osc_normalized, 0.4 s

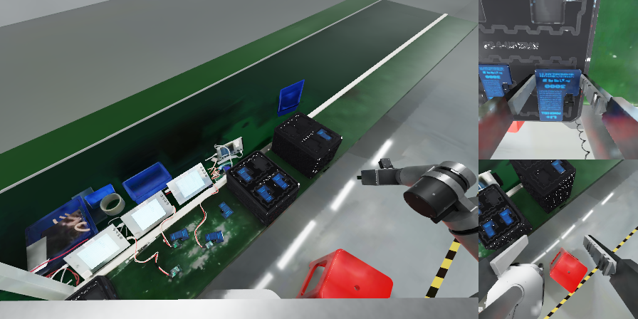R 501 -430 365, 55 0 -83, 2 -100 1, 68. L 124 431 103, 8 9 -99, 69 -72 -1, 50. Base. Camera 83 -1 985, 62 0 -78, -1 -100 -1

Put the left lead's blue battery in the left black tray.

[0.000, 0.000, 0.000, 0.000, 0.000, 0.000, -0.72, -0.027, 0.008, -0.108, -0.005, 0.008, -0.008, 0.10, 0.000, 0.000, 0.000]
